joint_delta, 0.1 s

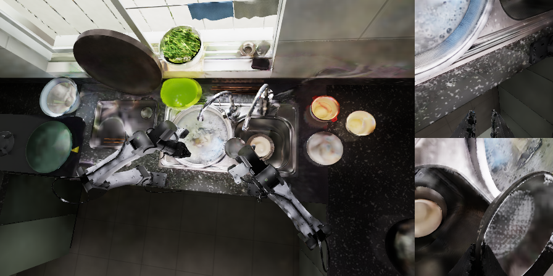R joints 43 37 40 -59 0 -95, 136 -181 140, 41 38 -83, 55 62 56, 6. L joints -48 71 63 -60 28 -43, 118 59 181, -14 -55 -82, -14 -81 57, 14. Camera -6 -211 1155, 20 19 -96, 9 -98 -17

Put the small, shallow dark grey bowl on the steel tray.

R605548534565412419494 L497496501516513503499
